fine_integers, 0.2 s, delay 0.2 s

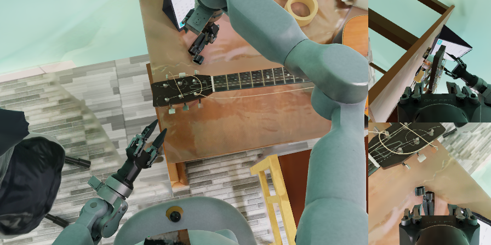R 597 -173 83, 3 15 -99, 72 69 12, 57. L 364 -19 78, 70 -71 -5, 41 34 85, 50. Camera 133 -38 1245, 19 -4 -98, -21 -98 0
59653,-17296,8307,-12096,-28570,-2314,5654,36396,-1947,7828,12751,10122,1727,5005

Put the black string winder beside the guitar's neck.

59494,-18515,7425,-12256,-28493,-2275,5552,36392,-1952,7827,12760,10111,1728,5116
